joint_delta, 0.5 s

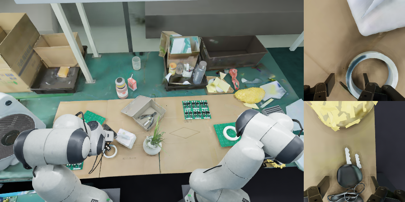R joints -31 23 -27 -142 29 159 10, 210 -715 12, -2 1 -100, -100 6 2, 76. L joints -14 7 9 -166 -5 173 44, 342 290 21, 0 0 -100, -69 -72 0, 55. Camera -84 -9 1210, 56 -3 -83, -5 -100 0

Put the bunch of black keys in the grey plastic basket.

R477502518504526508469499 L500500500500500500500501
